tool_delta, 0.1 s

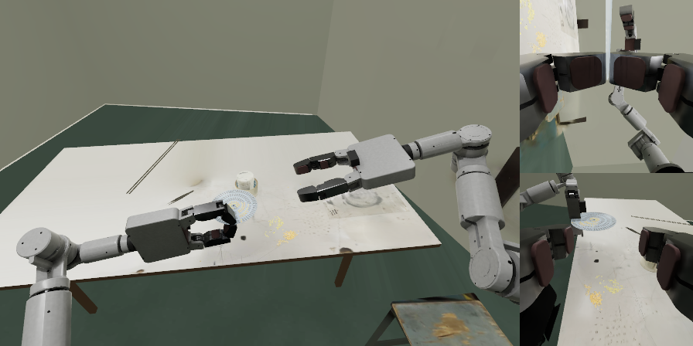R 114 464 552, -94 35 3, 3 0 100, 101. L -54 525 464, 97 -4 24, -3 -100 -5, 4. Base. Camera 689, 0 62 79, 100 1 0

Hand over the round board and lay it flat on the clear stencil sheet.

R500500500500500500500 L528499526502495497499 B500500499
